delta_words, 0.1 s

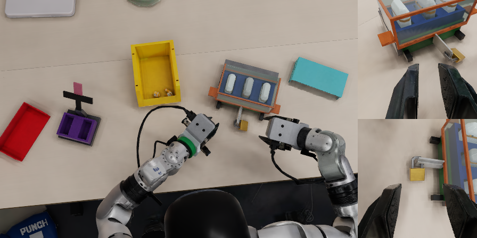R 218 836 204, -63 68 37, 26 -26 93, 43. L 90 854 224, 64 43 64, 71 0 -70, 19. Camera 930, 0 96 26, 100 0 0

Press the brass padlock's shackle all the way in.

done
